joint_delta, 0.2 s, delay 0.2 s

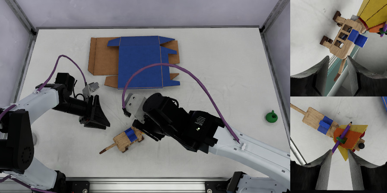R joints 59 79 67 -35 2 -7, 193 -3 187, 37 56 -74, 89 -45 10, 31. L joints -3 99 53 -46 56 0, 229 155 83, -6 -82 -56, 0 -57 82, 34. Camera -25 -3 869, 42 1 -91, 0 -100 -1

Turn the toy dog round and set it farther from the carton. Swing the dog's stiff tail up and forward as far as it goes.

R461590623375336271501 L523636534275521923501
